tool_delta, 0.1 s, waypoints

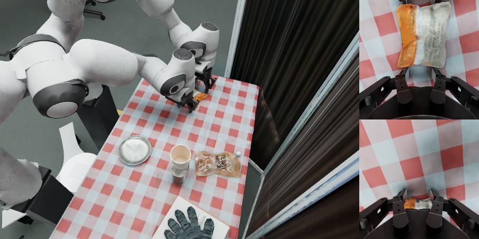R 23 873 693, 4 100 6, -84 0 54, 50. L 105 872 817, -4 100 -7, -84 1 55, 50. Camera 890, 0 81 58, 100 0 0

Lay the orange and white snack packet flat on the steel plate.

R497500492500499499499 L504500492499500501499
